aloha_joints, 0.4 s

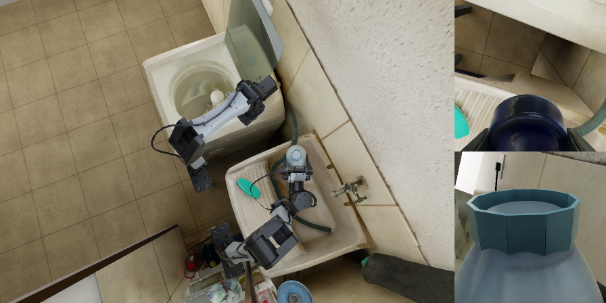R joints 17 114 43 71 -48 -15, 395 61 330, 42 91 0, 88 -41 26, 75. L joints 18 90 81 -74 0 -92, 288 284 341, 11 4 -99, 93 35 11, 45. Camera 80 9 1233, 8 19 -98, 93 -37 0
[0.313, 1.579, 1.411, -1.286, 0.001, -1.610, 0.46, 0.288, 1.990, 0.753, 1.231, -0.840, -0.266, 0.77]

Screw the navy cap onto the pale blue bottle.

[0.122, 1.525, 1.501, -1.364, 0.023, -1.696, 0.35, 0.288, 1.990, 0.753, 1.231, -0.840, -0.266, 0.41]
